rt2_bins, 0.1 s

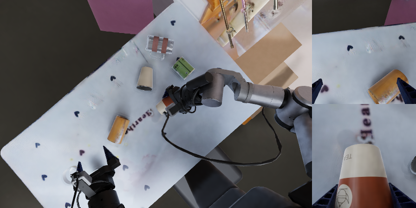R 405 -126 64, 18 53 -83, 98 -7 17, 70. L 442 223 249, 82 -11 -57, -14 -99 0, 103. Camera 407 -54 930, 4 -3 -100, -65 -76 0

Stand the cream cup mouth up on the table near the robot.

0 128 128 128 128 128 128 183 128 128 128 128 128 128 0
